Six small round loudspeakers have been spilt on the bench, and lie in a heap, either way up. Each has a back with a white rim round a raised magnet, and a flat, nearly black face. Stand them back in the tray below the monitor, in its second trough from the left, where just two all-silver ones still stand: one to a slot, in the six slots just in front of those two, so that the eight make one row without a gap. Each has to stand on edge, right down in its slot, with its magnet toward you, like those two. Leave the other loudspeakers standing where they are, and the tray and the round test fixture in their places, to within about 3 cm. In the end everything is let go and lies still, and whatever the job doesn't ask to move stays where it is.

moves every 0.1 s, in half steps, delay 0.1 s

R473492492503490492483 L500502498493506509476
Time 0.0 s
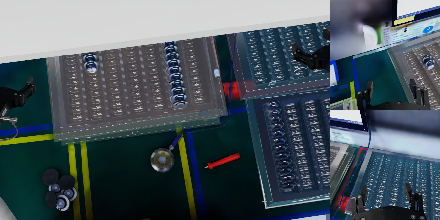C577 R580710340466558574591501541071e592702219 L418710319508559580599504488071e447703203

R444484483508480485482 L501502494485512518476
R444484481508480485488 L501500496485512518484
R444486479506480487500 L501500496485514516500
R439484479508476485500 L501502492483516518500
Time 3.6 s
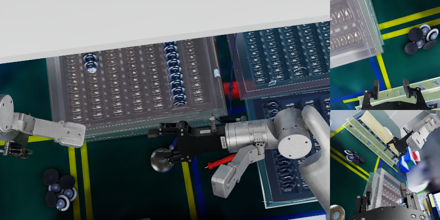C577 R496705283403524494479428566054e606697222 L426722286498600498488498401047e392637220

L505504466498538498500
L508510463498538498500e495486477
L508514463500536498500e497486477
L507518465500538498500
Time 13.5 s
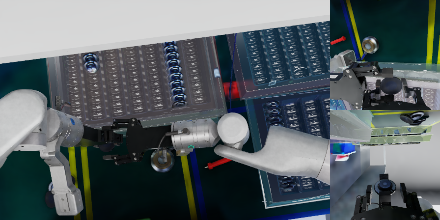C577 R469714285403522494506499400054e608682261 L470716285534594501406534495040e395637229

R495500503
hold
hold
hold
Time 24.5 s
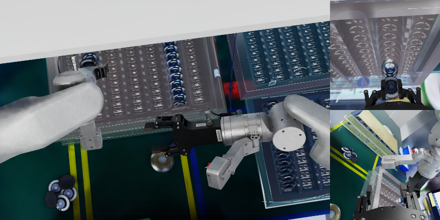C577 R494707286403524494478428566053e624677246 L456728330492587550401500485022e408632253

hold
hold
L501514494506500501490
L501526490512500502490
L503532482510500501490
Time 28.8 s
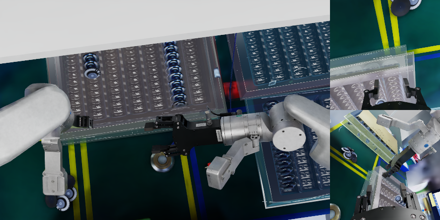C577 R494707286403524494478428566053e624677246 L448729295498600509400498502046e399629241

L487508454484508500500
L487514455482510499500
L484524445476516500500
L487518464484510502500
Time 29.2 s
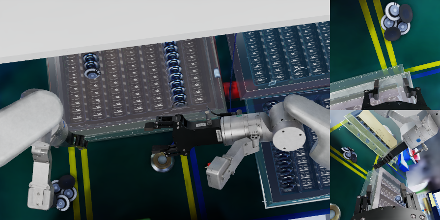C577 R494707286403524494478428566053e624677246 L445732284498600495401499511046e398629239

L491518468486508500500
L491522464482510499500
L489524464482510501500
L495514481490506500500
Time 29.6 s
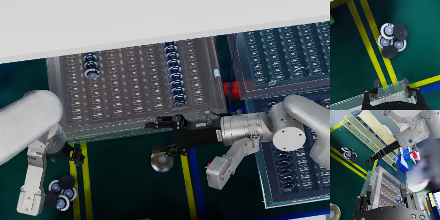C577 R494707286403524494478428566053e624677246 L443736276497598483402500518046e399630240

L496510483490504500500
L495512481490506500500
L495512481492506501500
L494510485492504501500
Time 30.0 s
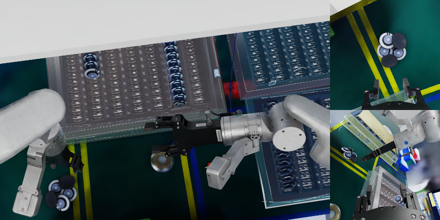C577 R494707286403524494478428566053e624677246 L442738272496597475403502523046e400631242

L496508487494504501500
L498508488494502499500
L498508488494504499500e508492511
L496508489494504501500e510492514
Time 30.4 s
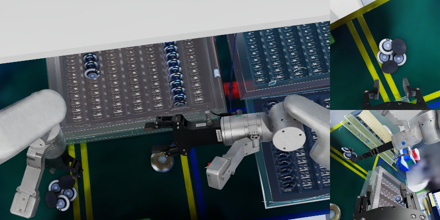C577 R494707286403524494478428566053e624677246 L442739270496596471403503525046e401632243

L495504495
L496502497
L498502498
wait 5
L497520493501506496500
L496534487501510494500
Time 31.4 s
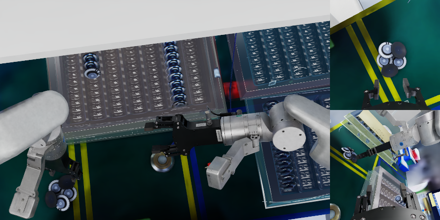C577 R494707286403524494478428566053e624677246 L441741269495595470404503527046e402631245

L500528486499506494500
L501522490501504496500
L501522494e503500505
L501520492500502498500e505496509
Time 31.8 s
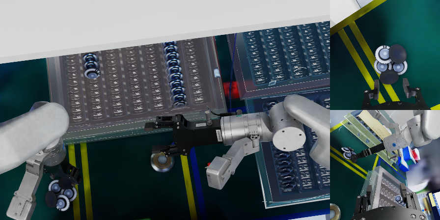C577 R494707286403524494478428566053e624677246 L440747267496596471405506532046e401636243

L498512498
L500510500
L502510498
L503512496
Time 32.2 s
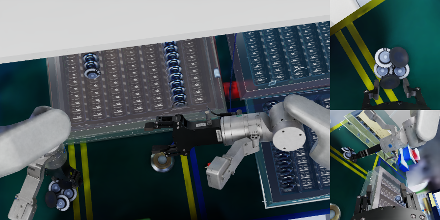C577 R494707286403524494478428566053e624677246 L440749266496596471406506533046e401636244

L500512498
L500512498
L502508498
L504504501e505494507
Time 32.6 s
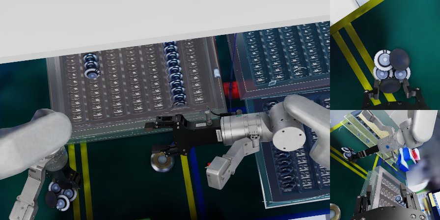C577 R494707286403524494478428566053e624677246 L440752265496596471406506533046e401637244

L502500502e503492507
hold
hold
hold
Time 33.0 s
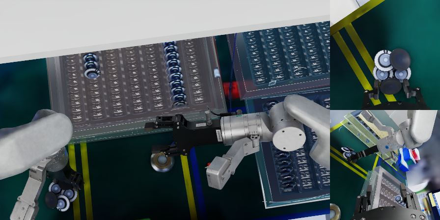C577 R494707286403524494478428566053e624677246 L440752265497596471406507533046e402636245

L502500502500500498492
L502500502500500498492
L500498500500500500484
L500500498500500500484
L500500498500500500484
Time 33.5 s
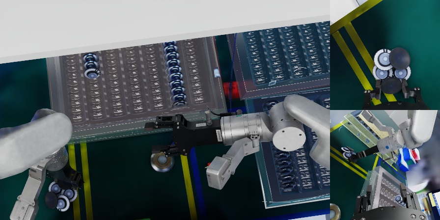C577 R494707286403524494478428566053e624677246 L440752265497596471406507533040e402636245

L500500498500500500492
L500500500500500500492
L500500500500500500492
hold
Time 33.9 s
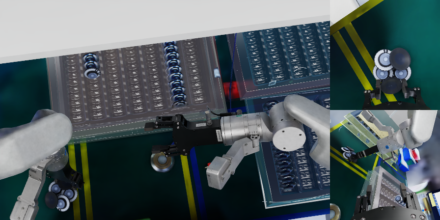C577 R494707286403524494478428566053e623678246 L440752265497596471406507533040e402636245

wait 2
R474510498 L503472505500498498490
R446518496 L507446507502496498490
R432516494 L517436521507490495490
R432514498 L528438527509486491490
R456508499 L519460521507490493490
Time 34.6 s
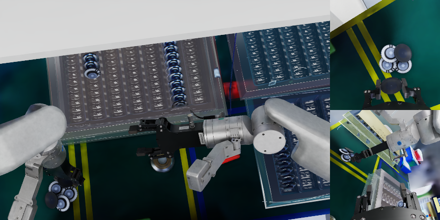C577 R484711285403524494478428566053e617683248 L443742267501596473404509528040e400631242

R482498499534492503500 L522464526509488493490
R497498504568484504500 L536456532512482490490
R500498500558484503500 L532460531512484490490
R502500502556486502500e496504497 L532460531510484489490
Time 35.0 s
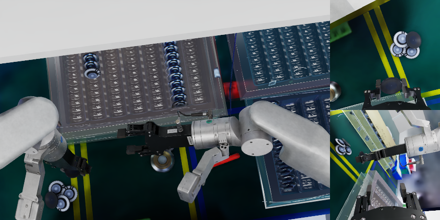C577 R480711285403524494476411540053e613685250 L449734272510597480403514518040e398627238

R502498502570482505500e497506493 L537456534512480488490
R500498500558484505500 L531460533512482490490
R500498500558486505500 L534462527509484491490
R500498500562484505500 L540462528509484491490
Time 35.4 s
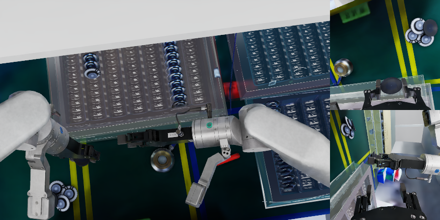C577 R480711285403524494476403493053e613685249 L456726278520597489402521506040e397625235

R500498498556484504500 L537466526509486491490e496502489
R500498502532492501500 L520480515507492495490e496508489
R500498502526494502500 L521488507505494495490
R500498502532492503500 L526488504503494494490
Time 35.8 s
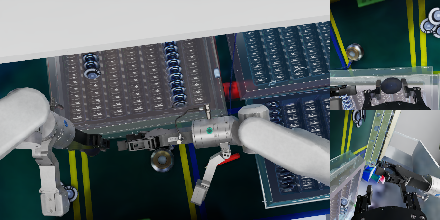C577 R480711285403524494481412456053e614684251 L463720283526597497403526498040e396624234

R502498502528494502500 L524488504503494496490
R502498502524496502500 L517490505502496498490
R502498500520494501500 L516492504502498498490
R502496500516496500500 L514492504502498498490
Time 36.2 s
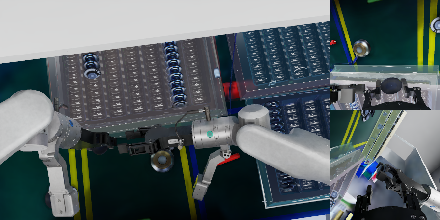C577 R480712285403524494484420441053e614683251 L466719283528596499404528495040e397624234

R501496504514498500500 L514492504502496498490
R500498500514496500500 L514494504
R500498500514496502500 L514494504502498498490
R500498502512496502500 L512494504
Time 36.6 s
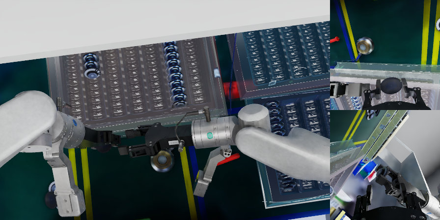C577 R480711285403524494486427433053e615682252 L468717284529596501404529493040e397624234

R502500502548488503500 L506496501
R501498504586480505500 L504498501
R502498500594476504500
R502494500594474506500
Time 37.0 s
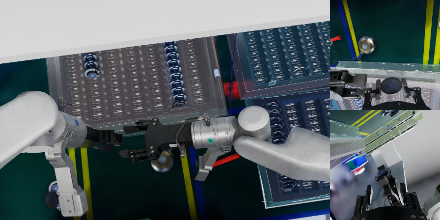C577 R480712286403524494496463407053e615680254 L469717284529596502405529492040e397624234

R502496500554486504500
R502498502512496500500
hold
hold
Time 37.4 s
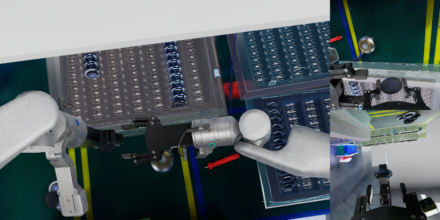C577 R480711286403524494505494400053e616678256 L470717284529596502405529493040e397624235

hold
hold
R482508501498502502500
R467514501495502503500
R464512499493502505500
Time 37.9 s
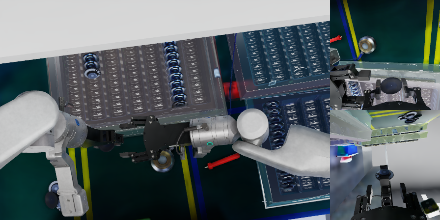C577 R478712286403524494504493400053e615679257 L470717284529596502405529493040e397624235

R472510498495502503500e480498523
R478508497e486490526
R482502501
R483498504
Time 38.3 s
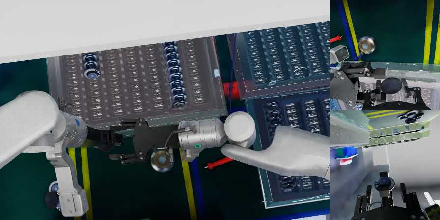C577 R473714286403522494504490401053e611680260 L470717284529596502405529493040e397624235

R486500500
R488504500e491490519
R486504500498500500500e490488523
R488500502
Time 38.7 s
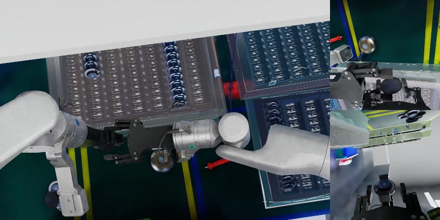C577 R470715285403522494503490401053e608680262 L470717284529596502405529493040e397624235

R490498502
R496500501
hold
hold
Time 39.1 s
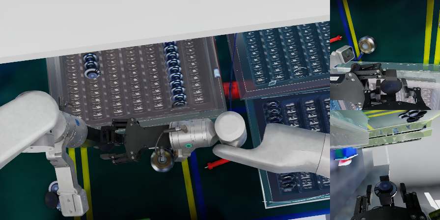C577 R469715286403522494504490401053e607679264 L470717284529596502405529493040e397624235

hold
R500500500500500500492
R500498500500500500492
R500498500500500500484
R500500500500500500484
R500500500500500502484
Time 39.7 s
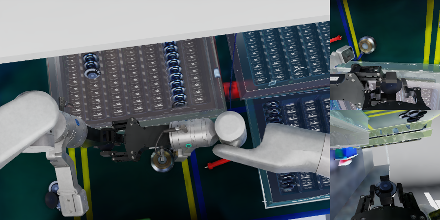C577 R469715286403522494503490401039e607679264 L470717284529596502405529493040e397624235

R500500500500500502484
R500500498500500500492
R500500498500500500492
R500500498500500500492
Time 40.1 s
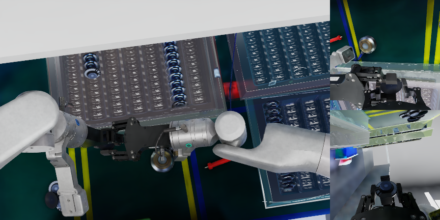C577 R469715286403522494503490401039e607679264 L470717284529596502405529493040e397624235

hold
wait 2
L498496500500500498514
L496492499500500498510
L488464500502498502507
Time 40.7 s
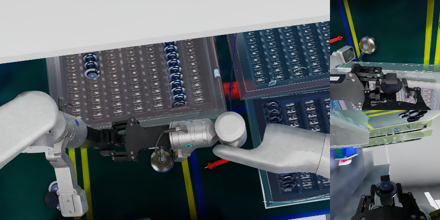C577 R469715286403522494503490401039e607679264 L470716284530595502405530493045e397624234

L482440499
Re500486516 L479432503506498503500
R500500502460510498490e499494508 L482444501505498505500
R499498506422518494490 L488454496505498505500
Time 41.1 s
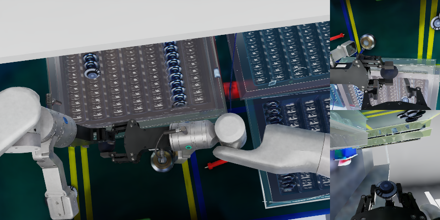C577 R469715285403522494502483401039e607679265 L466706284527596503404528491049e395621229

R500500500448510498490 L494474497
R498502498446512498490 L496484497504498503500
R498502500416520495490 L497486495503498505500
R498502498406522494490 L499484494505498505500
